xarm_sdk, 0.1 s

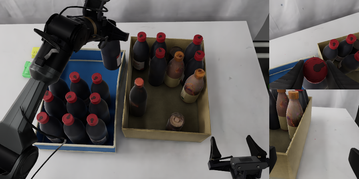R 180 -294 166, 97 2 -26, 3 -100 2, 100. L 465 62 346, 68 -27 -68, -38 -93 -1, 30. Camera -3 0 865, 46 -2 -89, -2 -100 1
right.set_servo_cartesian([180.4, -294.0, 166.2, 176.0, -75.2, 5.3])
right.set_gripper_position(848)
left.set_servo_cartesian([464.9, 62.0, 345.6, -179.5, -47.2, -22.5])
left.set_gripper_position(257)

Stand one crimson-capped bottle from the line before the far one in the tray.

right.set_servo_cartesian([180.5, -294.2, 166.4, 175.9, -75.2, 5.4])
right.set_gripper_position(850)
left.set_servo_cartesian([468.9, 99.4, 321.7, -179.2, -46.7, -19.8])
left.set_gripper_position(0)
